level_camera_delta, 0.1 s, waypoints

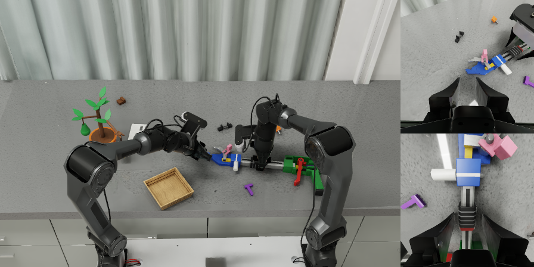R 195 1035 940, -1 100 2, 14 -2 99, 51. L -1 989 943, 41 75 52, 78 0 -62, 29. Camera 1065, 0 70 71, 100 0 0

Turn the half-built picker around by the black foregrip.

R500510497498500499501 L500500500498501501501
